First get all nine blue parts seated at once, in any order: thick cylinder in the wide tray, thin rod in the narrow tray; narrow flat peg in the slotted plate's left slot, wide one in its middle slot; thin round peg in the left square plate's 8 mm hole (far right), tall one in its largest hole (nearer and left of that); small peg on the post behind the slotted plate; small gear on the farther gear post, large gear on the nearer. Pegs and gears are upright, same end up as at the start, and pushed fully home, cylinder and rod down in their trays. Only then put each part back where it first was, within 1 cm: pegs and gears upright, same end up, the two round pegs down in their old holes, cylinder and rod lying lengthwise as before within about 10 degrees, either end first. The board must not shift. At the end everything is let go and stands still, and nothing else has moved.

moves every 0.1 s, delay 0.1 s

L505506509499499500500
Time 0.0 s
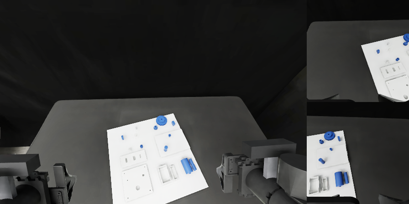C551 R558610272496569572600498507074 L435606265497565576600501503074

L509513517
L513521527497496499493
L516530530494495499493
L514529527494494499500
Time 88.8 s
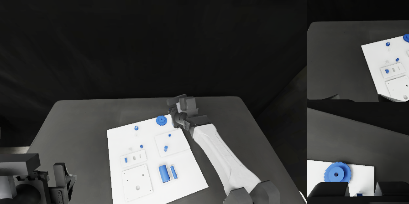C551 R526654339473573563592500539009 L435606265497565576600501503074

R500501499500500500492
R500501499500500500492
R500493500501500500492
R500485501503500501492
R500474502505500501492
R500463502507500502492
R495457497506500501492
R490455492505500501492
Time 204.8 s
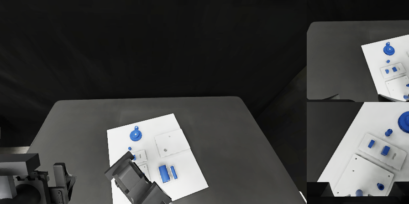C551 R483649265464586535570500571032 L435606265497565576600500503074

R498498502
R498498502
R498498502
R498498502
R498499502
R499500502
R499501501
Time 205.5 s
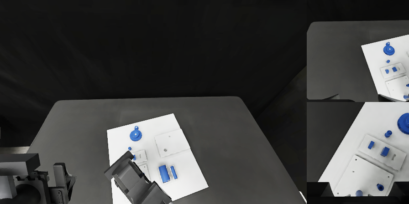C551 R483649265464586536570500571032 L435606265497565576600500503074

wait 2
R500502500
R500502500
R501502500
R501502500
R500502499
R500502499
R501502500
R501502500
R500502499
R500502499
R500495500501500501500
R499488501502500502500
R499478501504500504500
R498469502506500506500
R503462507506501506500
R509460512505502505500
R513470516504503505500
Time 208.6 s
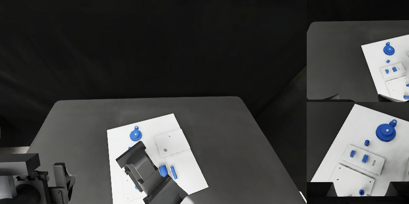C551 R488645274461580546576500565027 L435606265497565576600500503074

R509515496
R509514496
R508512496
R507511496
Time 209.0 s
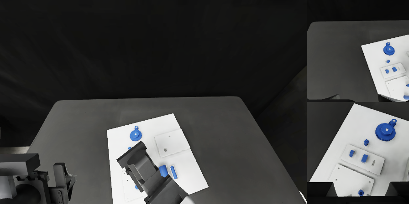C551 R488646275461580546576500565027 L435606265497565576600501503074

R507511496
R507511496
R506509497
R503505498
R500502499
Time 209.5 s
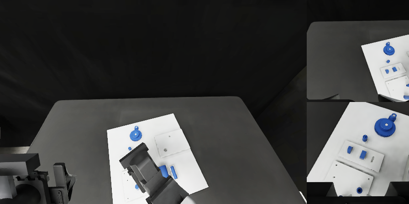C551 R490649274463581545577500564027 L435606265497565576600501503074

hold
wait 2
R495500505501500501500
R492501510502500502500
R492501510
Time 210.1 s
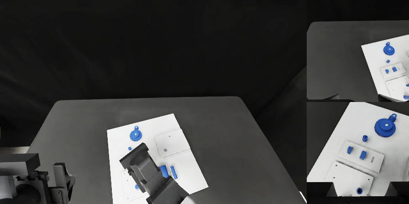C551 R489648275461580546577500564027 L435606265497565576600501503074

R494506508
R494505508
R495504508
R497505505
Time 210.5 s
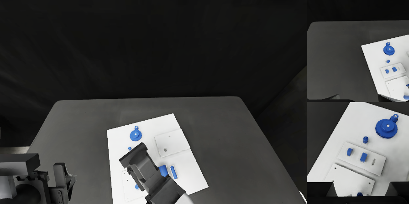C551 R488651276461580546577500564027 L435606265497565576600501503074

R499507502499501499500
R501509499
R502510498498500498500
R502509499
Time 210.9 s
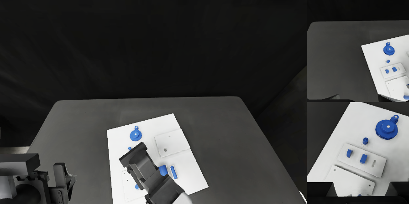C551 R488652276461580546577500564027 L435606265497565576600501503074

R502508499
R502507499
R502507499
R501506499
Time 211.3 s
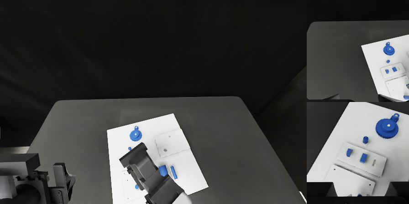C551 R488652276461580546577500564027 L435606265497565576600501503074

R501506499
R501505500
R501503500
hold
hold
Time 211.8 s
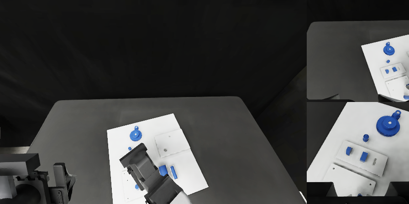C551 R488654276462581545577500564027 L435606265497565576600501503074

hold
R500500500500500500473
R500500500500500500473
R500500500500500500487
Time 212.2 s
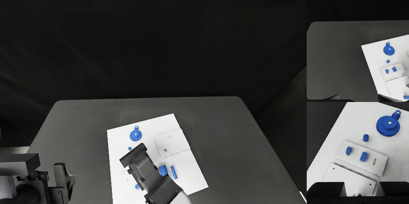C551 R488654276462581545577501564009 L435606265497565576600501503074

R501500501500501499491
R501500501500501499491
R500500501500501500491
R500499500
R499498499
R500499499
hold
R500499499
R500501498
R500502498500500500507
R500503498
R500504498
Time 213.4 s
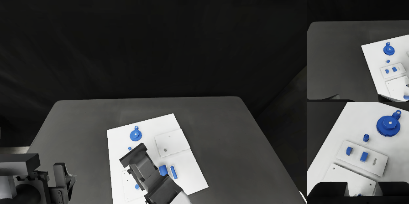C551 R488654276462581545577501564009 L435606265497565576600501503074

R500505498
R500505498
R500505498
R500505498
R500505498
R501505497
R501505497
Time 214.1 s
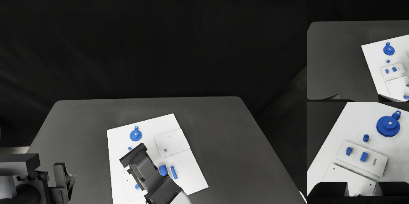C551 R488654276462581545577501564009 L435606265497565576600501503074

R500505497
R500505497
R500502497500500500490
R501500497
R501499497
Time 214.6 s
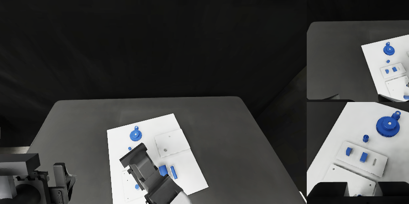C551 R488654276462580546577500564009 L435606265497565576600501503074

R500498497
R500498498
R500498498
R500498498
R500498498
R500498498
R500498498
R500498498
R500498498
R501498499
R501498499
R501498499
R500498499
R500498499
R501498499
R501498500
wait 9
R500500500
R499501500
R499502500
R499503500
R500504500
R500504500
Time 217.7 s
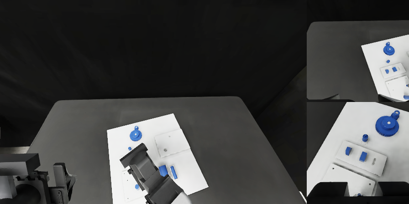C551 R489654276462580546577500563009 L435606265497565576600501503074

R500505500
R500506500
R500506500
R500506500
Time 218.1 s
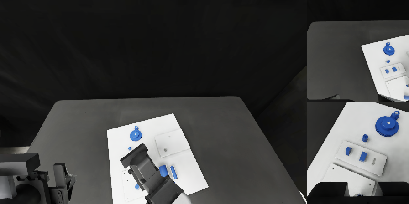C551 R489654276462580546577500563009 L435606265497565576600501503074

R500506500
R500506500
R500505500
R500505500
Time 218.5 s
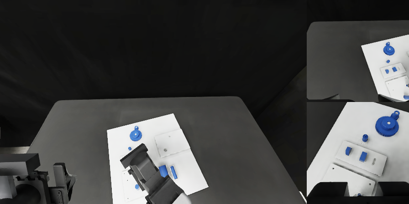C551 R489654276462580546577500563009 L435606265497565576600501503074

R500505500
R500505500
R500505500
R500505500
R500503500500500501492
R500501500502500503492
R500501499503500504492
R500501499504499505492
R500502499502499504492
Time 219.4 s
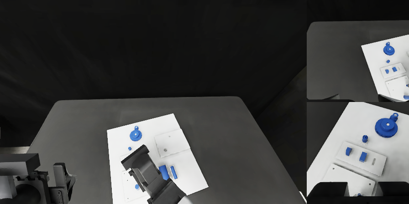C551 R489654276459576550577500563009 L435606265497565576600501503074

R500502499
R499502499498499500492
R499503499497499498492
R499503500496499497492
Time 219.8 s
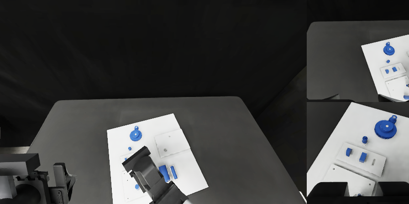C551 R489654276458575551577500564009 L435606265497565576600500503074

R497502501496500496492
R497503502496499496492
R498503502496500497492
R498503502497500497492
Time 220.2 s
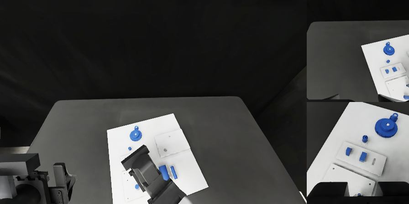C551 R489654276460578548577500563009 L435606265497565576600500503074

R497504501497499497492
R498503501498500498492
R498503502
R498504502
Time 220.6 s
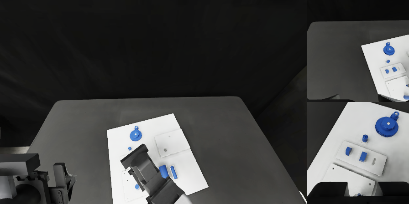C551 R489654276461579547577500563009 L435606265497565576600500503074

R499503502
R500504500
R500504501
R500504501
R500504501
R500502501499500501492
R500499501499500502492
R500498500498500504492
R499497500498500506492
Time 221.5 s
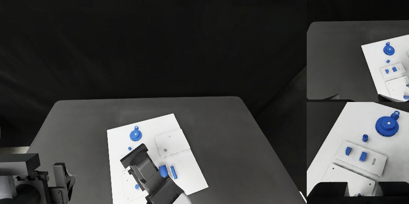C551 R489654276461580546577501564009 L435606265497565576600501503074

R499497500499500505492
R499498500499500504492
R499498500500500503492
R499498500500500503492
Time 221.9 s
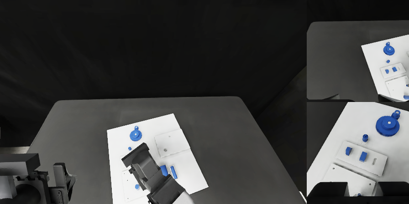C551 R489654276460580545577503564009 L435606265497565576600500503074

R499499500
R499500500500500501492
R499502499
R499503499500500500492
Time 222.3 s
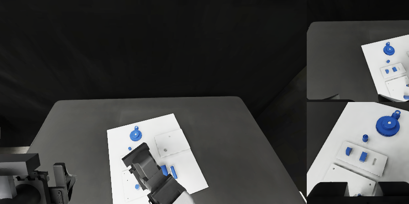C551 R489654276459580545577504564009 L435606265497565576600500503074

R500503499500500499492
R500504499500500498492
R500505500500500497492
R501505500501501496492
R501505501501501496492
R501505501500501497492
R501505501500501497492
R501505501500501497492
R501505501500501497492
R501505501500501497492
R501505501500501497492
R501505501500501497492
R500502500501500496492
R499499500501500496492
R498497500501500496492
R498495501
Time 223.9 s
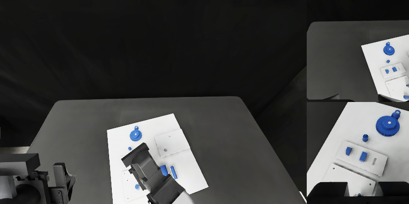C551 R489654276460580545577503564009 L435606265497565576600500503074

R498495501
R498495501
R498495501
R497495501
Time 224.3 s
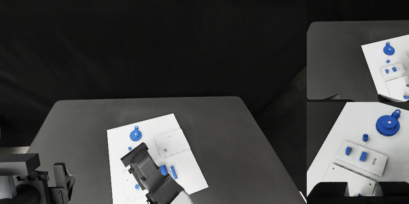C551 R489654276461581545577502564009 L435606265497565576600500503074

R498495501
R498495502
R498495502
R498495501
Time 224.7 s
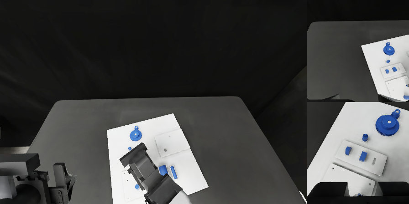C551 R489654276463581545577500563009 L435606265497565576600500503074

R498496501
R498496501
R498496501
R498496501
R498496501
R499497501
R499498501
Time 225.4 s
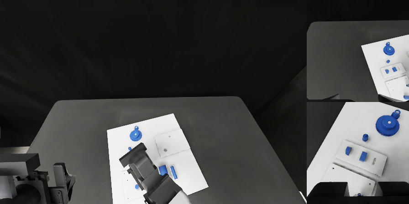C551 R489653276463581545577500564009 L435606265497565576600500503074

R499498501
R499498501
R500498501
R499498501
R500498501
R500498501
R500498501
R500498501
R500498501
R500498501
R499498500
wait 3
R499498501
R499498501
R499498501
R498498501
R499500501
R499502501
R499503501
R499505500499500500492
R499506500
R499508500
R500508500
R500508500
R499508500
R500508500
R500508500
R500508499
R501508499
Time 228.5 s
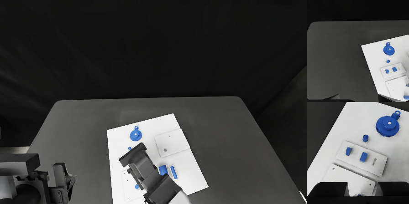C551 R488653276463581545577500564009 L435606265497565576600501503074

R501508499
R501508499
R501508499
R501507499
R501506499
R501506499
R501499500500500500492
R501491502502500501492
R501491502502500501518
R501492501501500501518
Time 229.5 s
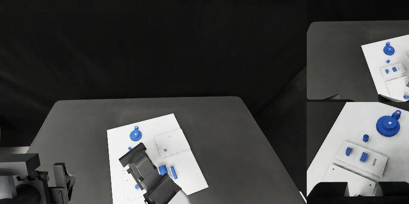C551 R488654276463581545577500564010 L435606265497565576600501503074

R500492501501500501517
R502493499
R502493499
R502493499
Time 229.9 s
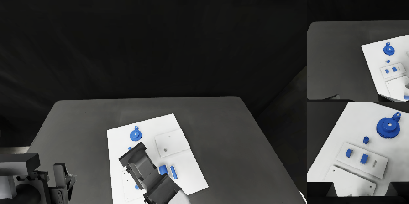C551 R487653276462580546577500564027 L435606265497565576600500503074

R502493499
R502493499
R501493500
R500492501
R500492501
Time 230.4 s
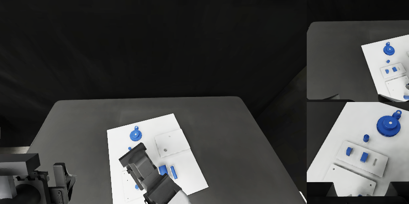C551 R488654276463581545577500564027 L435606265497565576600500503074

R499492502
R499493502
R499496502
R499498501
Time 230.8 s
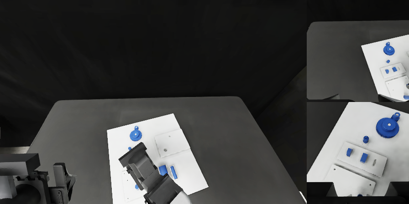C551 R488652276462581545577500564027 L435606265497565576600500503074

hold
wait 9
R500494501502500501500
R499487502503500502500
R499479502504500503500
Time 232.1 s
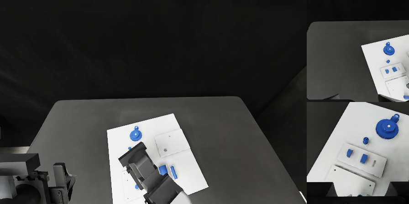C551 R488651276461580546577500564027 L435606265497565576600500503074

R499474502505500504500
R508472502502502502500
R517472502498504499500
R527477504492507497500
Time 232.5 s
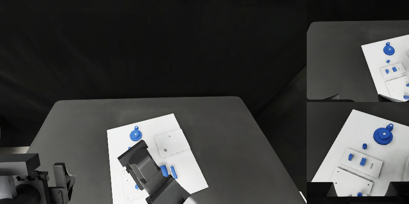C551 R489642275461579547577500564027 L435606265497565576600500503074

R534482509490511496500
R535491510488513495495
R532498508486513495495
R529509506484513494500
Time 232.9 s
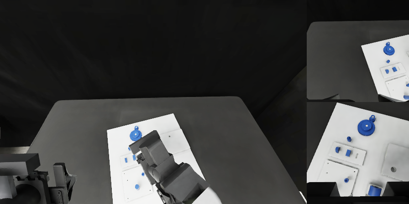C551 R502633277472586542584501554020 L435606265497565576600500503074

R529520506482513492500
R530531505481514491500
R529534505481514492500
R526536505484513493494
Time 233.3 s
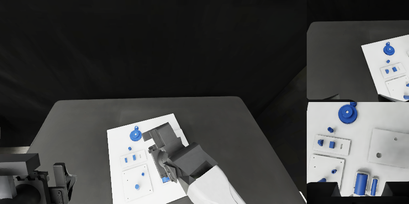C551 R512635278484595528591502542022 L435606265497565576600500503074

R522537505486511494494
R517535503488509494500
R513532501489508495500
R511529501492506496500
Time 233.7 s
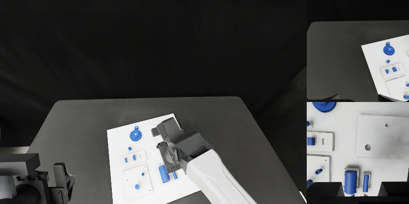C551 R517641279491598519594502534016 L435606265497565576600500503074

R509527501494505497500
R509527500495504497500
R509529500495503497500
R509532498494503496500
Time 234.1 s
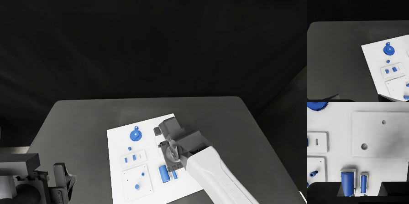C551 R518642280491598520595503532016 L435606265497565576600500503074

R511534495493503496500
R511536494492503496500
R511534493492502496500
R510532494492502496500
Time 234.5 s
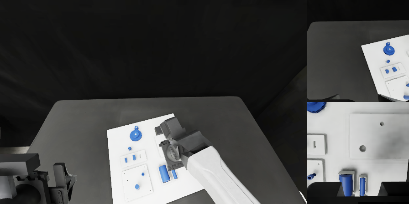C551 R519643281491598520595502531016 L435606265497565576600500503074

R508530493492502496500
R507529493493502496500
R507528493493502496500
R507528493493501496500
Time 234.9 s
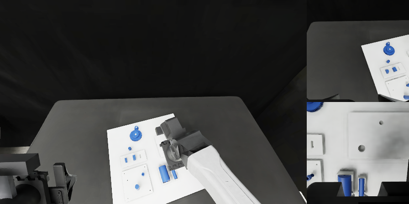C551 R520645280492598519595502530016 L435606265497565576600501503074

R507524494494501497500
R505515497496501498500
R503504500
R500499501
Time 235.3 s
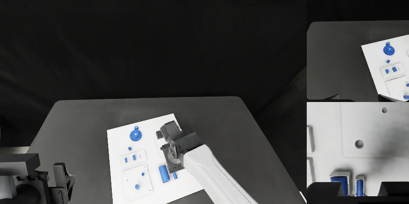C551 R522651279495599513596501529016 L435606265497565576600500503074

hold
hold
R499498501
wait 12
R498503500500499499500
R498507499499499499500
R498508498
R499510498498499498500
R500512498497499498500
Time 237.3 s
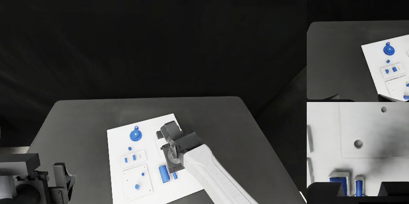C551 R522652279495599512596501529016 L435606265497565576600501503074

R500514498497499498500
R500513498497499498500
R500510498
R500507499
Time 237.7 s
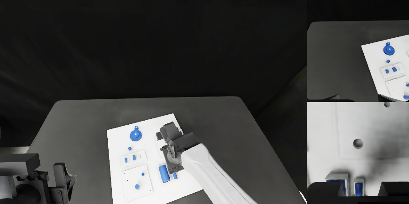C551 R522655278497600509596500529016 L435606265497565576600501503074

R500506499
R500505499
R499506499
R500505499
R500505499
R500505499
R500504498
